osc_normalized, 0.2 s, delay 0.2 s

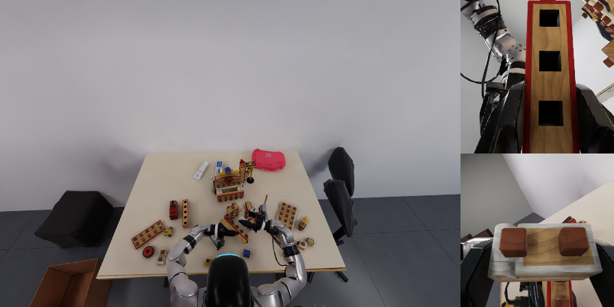R 310 -59 210, 25 96 13, 87 -16 -46, 63. L 284 -39 105, -7 -99 8, 79 -10 -60, 31. Camera -61 -8 1004, 70 1 -72, 2 -100 1

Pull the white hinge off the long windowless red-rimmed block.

[-0.015, 0.007, -0.031, -0.022, 0.033, 0.018, 0.45, 0.001, 0.002, 0.027, -0.033, -0.013, 0.000, 1.00]
